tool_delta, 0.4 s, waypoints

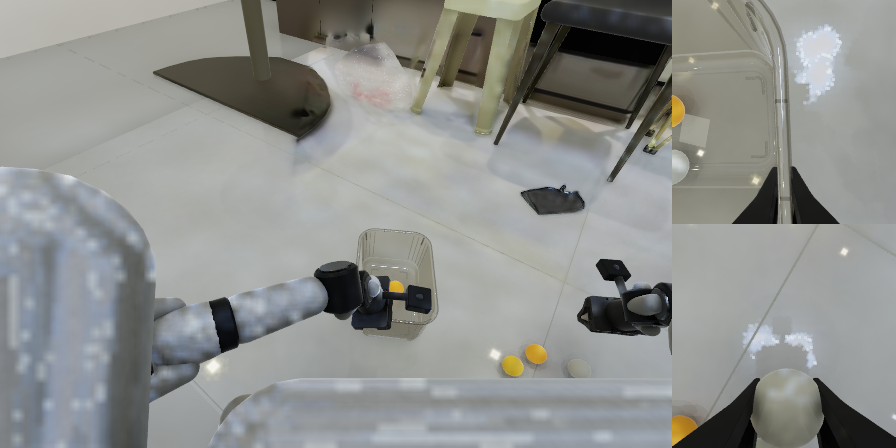R 550 659 351, 6 91 41, 99 -1 -12, 33. L 96 626 329, 35 94 4, -15 10 -98, 7. Base. Camera 744, 0 72 69, 100 0 0

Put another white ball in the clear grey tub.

R529348465519495464495 L500500500500500500495 B500500500
